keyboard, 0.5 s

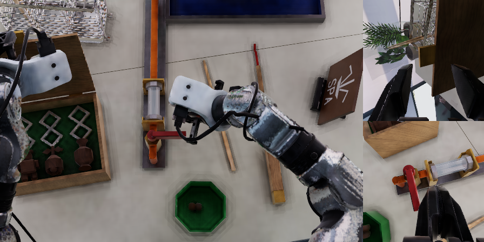R -5 824 290, -68 71 19, 26 -1 97, 0. L -255 678 344, -13 62 78, 10 79 -61, 46. Camera 930, 0 95 32, 100 0 0

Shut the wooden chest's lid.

L> a3 f20 w17
